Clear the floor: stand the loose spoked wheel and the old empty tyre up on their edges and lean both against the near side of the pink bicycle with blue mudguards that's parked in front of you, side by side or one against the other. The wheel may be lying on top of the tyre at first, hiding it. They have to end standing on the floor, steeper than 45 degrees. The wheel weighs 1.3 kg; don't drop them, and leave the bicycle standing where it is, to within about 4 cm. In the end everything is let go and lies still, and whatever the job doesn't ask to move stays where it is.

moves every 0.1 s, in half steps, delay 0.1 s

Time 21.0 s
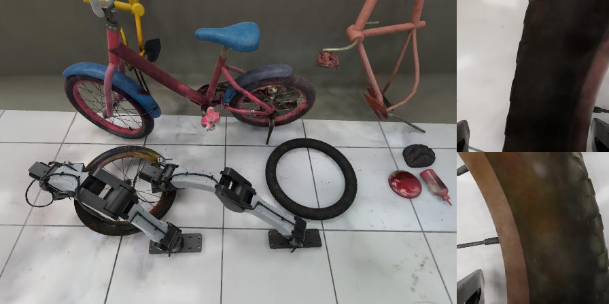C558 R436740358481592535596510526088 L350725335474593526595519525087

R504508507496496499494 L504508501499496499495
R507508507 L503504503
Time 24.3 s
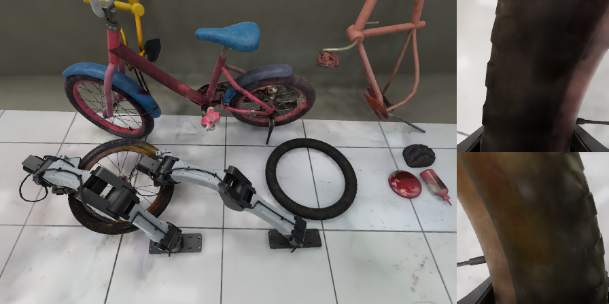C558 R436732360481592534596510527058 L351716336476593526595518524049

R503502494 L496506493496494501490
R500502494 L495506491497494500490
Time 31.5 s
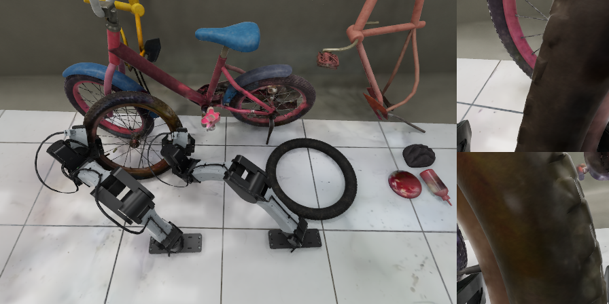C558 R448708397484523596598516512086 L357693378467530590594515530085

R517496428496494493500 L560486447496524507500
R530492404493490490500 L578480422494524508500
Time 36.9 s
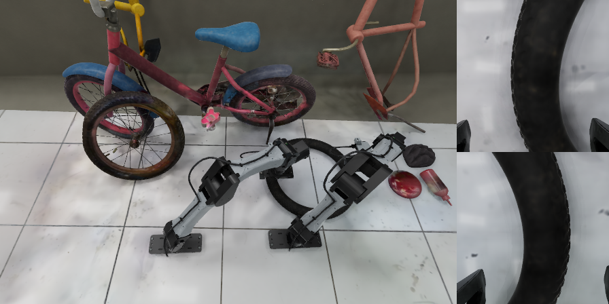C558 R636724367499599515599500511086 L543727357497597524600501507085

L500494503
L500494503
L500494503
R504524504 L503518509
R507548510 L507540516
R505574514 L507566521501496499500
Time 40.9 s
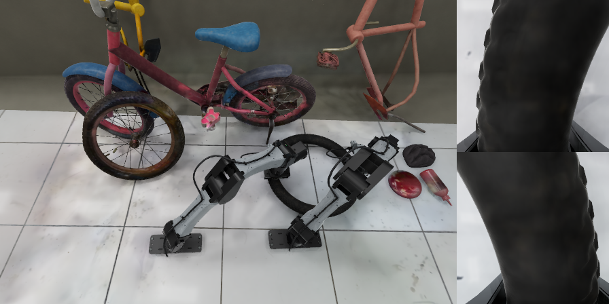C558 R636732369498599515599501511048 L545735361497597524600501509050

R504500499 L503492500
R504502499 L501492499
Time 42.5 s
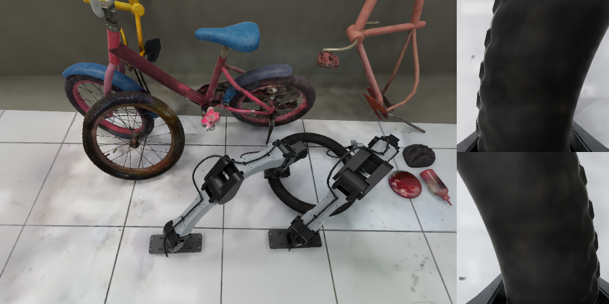C558 R636732370497599515599501511048 L545734361497597526600501509049

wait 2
R501486501506500500490 L500482500506500500490
R500470503511500500490 L499468504513500499490
R494454508525500500490 L493454510525500500490
R491446508534500501490 L490448513534500501490
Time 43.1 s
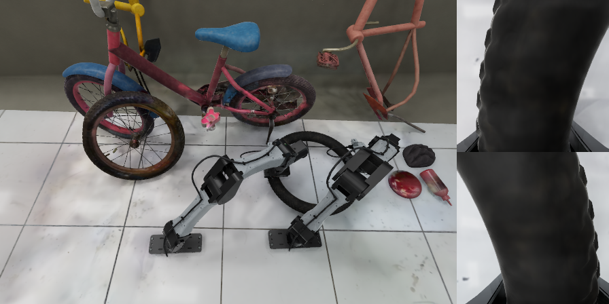C558 R635728371497598520599500511048 L544731362497595530600500509049

R484444504547502502490 L481444512547502502490
R474452502552502505490 L472446511552502505490
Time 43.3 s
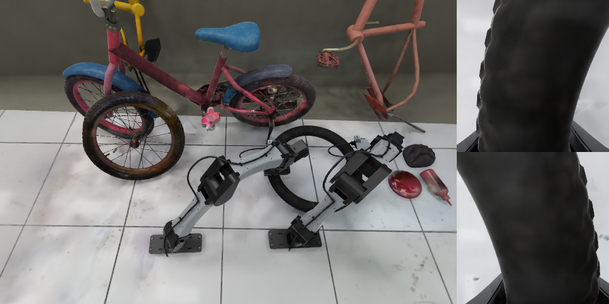C558 R635722372498596529599498511048 L544727364498592539600498509049

R456448501554502507490 L453438512556502507490
R443440502556502507490 L440430513559500507490
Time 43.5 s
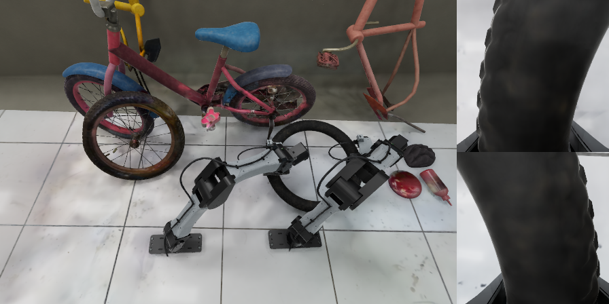C558 R633717372499590543599496510048 L542723365499586551600497508049

R426434510558502508490 L423424521559500507490
R415432515558502508490 L410422528559500507490
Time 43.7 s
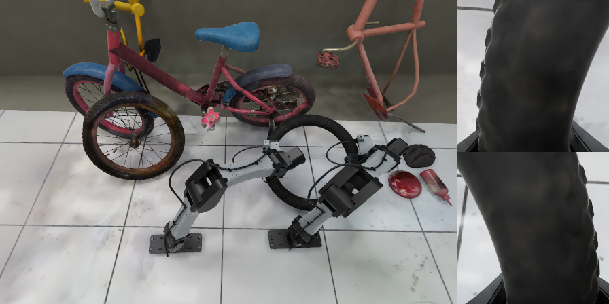C558 R627709372500579561599493509048 L535717367499574568600494507049

R413444525552500508490 L407432536555500508490
R413456537544500508490 L407444542549500508490
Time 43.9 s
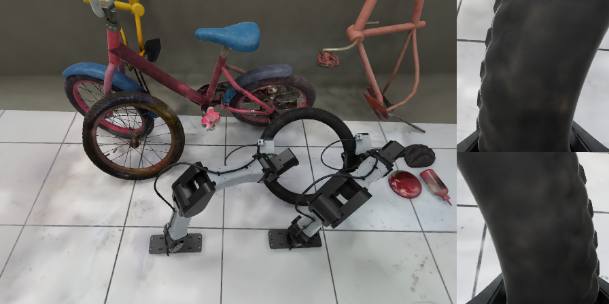C558 R620700374501567574599490508048 L529711369500561579599492507049

R421472540537500509490 L417456544542500509490
R429486538531500509490 L423466541537500512490
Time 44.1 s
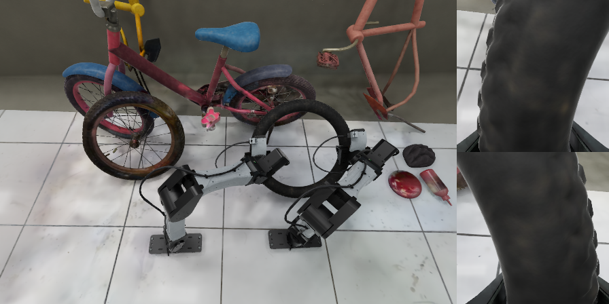C558 R614695377500558582599488508048 L523707373500551586599489507049

R438496537527500510490 L434472538535500513490
R446500536524500510490 L440478536532500513490
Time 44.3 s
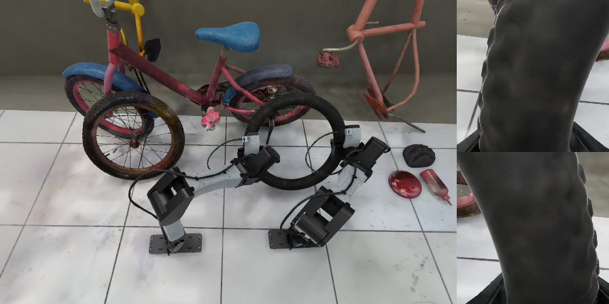C558 R608690381499546589599487508048 L517703377498540592599488507049

R451508533521502510490 L446484536529500516490
R456514532520502512490 L450488534527502516490
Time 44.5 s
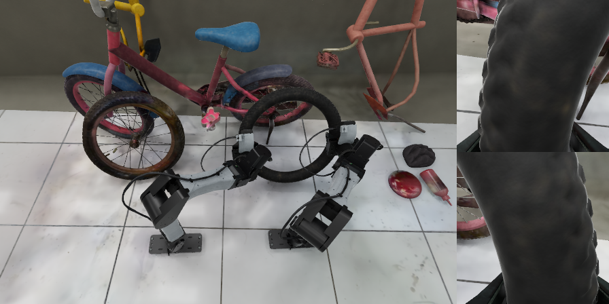C558 R602685386497533594599486508049 L511698381496527596599486507049

R461524535517502512490 L457498536524502516490
R467530538514502509490 L463506539522502515490
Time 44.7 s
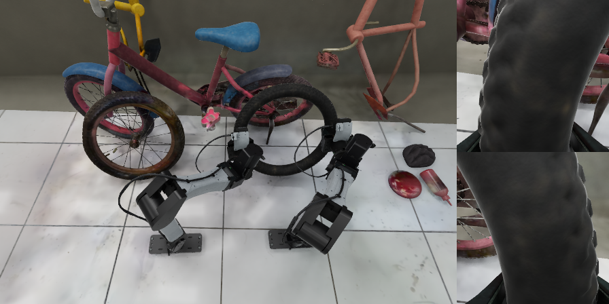C558 R597682389495523597599486508049 L507695385495517598599486507049

R479564542504504510490 L475538543512502516490
R492600547493504510490 L486570549501504516490
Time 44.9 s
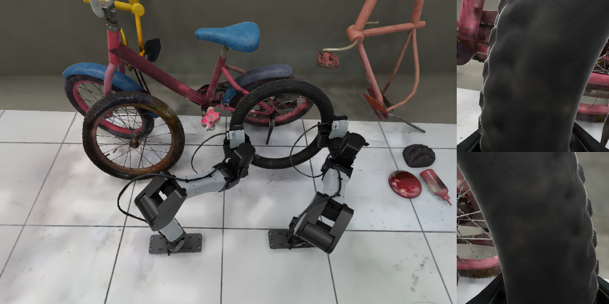C558 R594679392494516599599485509049 L504692387493510599599486508049

R506620535480508508490 L502592545491508514490
R512618521473510504490 L509600536483508511490
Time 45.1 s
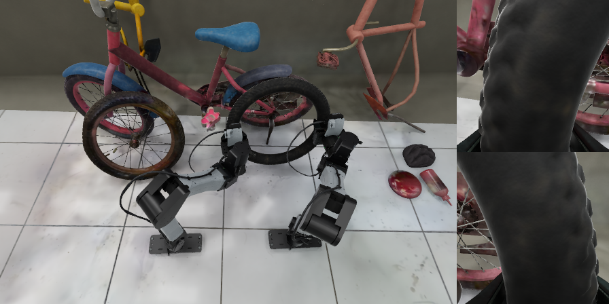C558 R593682396492513599599487510049 L502694390492507599599488509049

R514600512472510502490 L511586526480508508490
R513584510473508501490 L511578523480508508490
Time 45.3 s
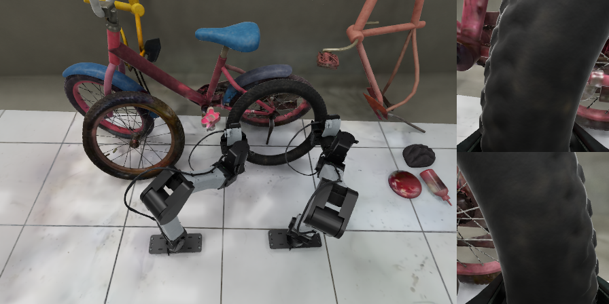C558 R592688399492518598599489510049 L501698392492510599599489509049

R517570506477508500490 L514566520484508507490
R518554505483508500490 L518554519489506505490
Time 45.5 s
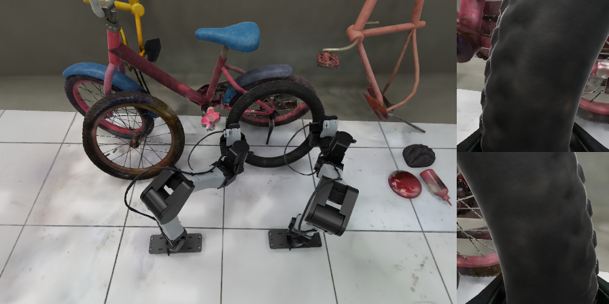C558 R592692399492522597599491510049 L500700393493513599599490508049

R518540502487508498490 L518546516490506504490
R518538502489508497490 L518544516493506504490
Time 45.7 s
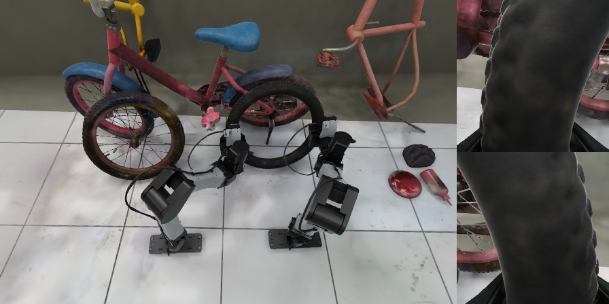C558 R592692399492523597599491510049 L500701393493514599599490508049

R518534502489506497490 L518542516493506504490
R517534503490506498490 L517542514493506504490
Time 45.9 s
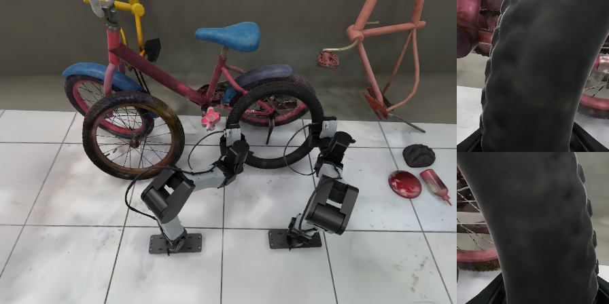C558 R592693399493524597599491510049 L501701393494515599599490508049

R516528502492506497490 L515536513494504506490
R511516500496504499490 L511524509497502506490
